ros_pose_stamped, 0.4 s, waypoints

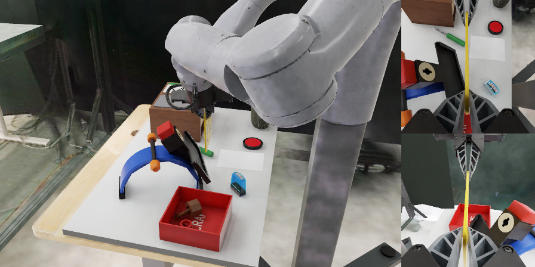R 332 -81 228, -14 94 -32, 99 13 -5, 4. L 315 51 248, 2 -49 -87, -99 -13 5, 4. Camera 131 865 680, 20 -85 -49, -97 -23 0
right_pose: {position: {x: 0.3317, y: -0.0809, z: 0.2276}, orientation: {x: -0.546, y: -0.603, z: -0.367, w: 0.451}}
right_gripper: {position: 0.0038}
left_pose: {position: {x: 0.3152, y: 0.0506, z: 0.2482}, orientation: {x: 0.732, y: -0.633, z: 0.173, w: 0.184}}
left_gripper: {position: 0.0039}

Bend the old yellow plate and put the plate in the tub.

right_pose: {position: {x: 0.3168, y: -0.0817, z: 0.2282}, orientation: {x: -0.620, y: -0.533, z: -0.396, w: 0.417}}
right_gripper: {position: 0.0000}
left_pose: {position: {x: 0.3054, y: 0.0491, z: 0.2485}, orientation: {x: 0.773, y: -0.584, z: 0.191, w: 0.158}}
left_gripper: {position: 0.0000}
